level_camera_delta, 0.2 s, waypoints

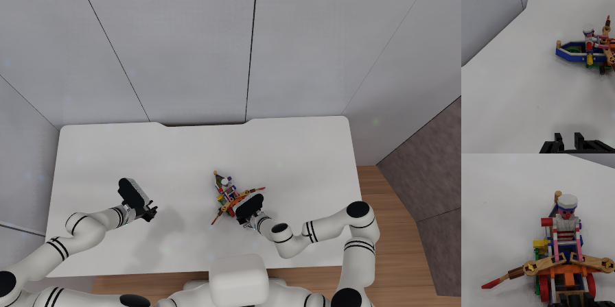R 46 1275 246, -29 87 41, 82 0 58, 25. L -261 1163 240, 28 89 35, 65 9 -76, 21. Camera 1350, 0 94 34, 100 0 0

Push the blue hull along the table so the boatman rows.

R500500500500500500493 L500500500500500500501
